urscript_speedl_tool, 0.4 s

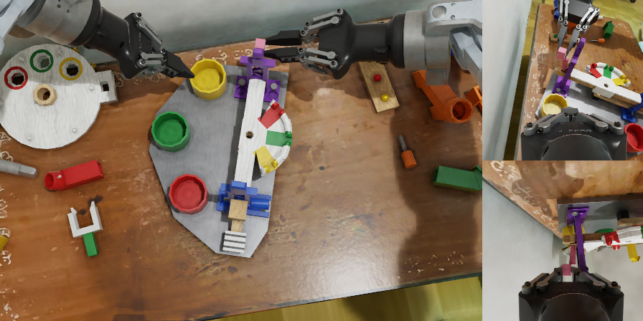R 18 751 338, -93 34 11, -15 -7 -99, 15. L -91 771 307, 64 76 -9, 15 -24 -96, 0. Camera 864, -2 97 23, 100 2 0

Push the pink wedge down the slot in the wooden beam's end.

speedl(in_tool([0.007, -0.001, 0.003, 0.00, 0.00, 0.00]), a=5) # right
rq_move(255) # right
speedl(in_tool([0.000, 0.000, 0.000, 0.00, 0.00, 0.00]), a=5) # left
rq_move(255) # left
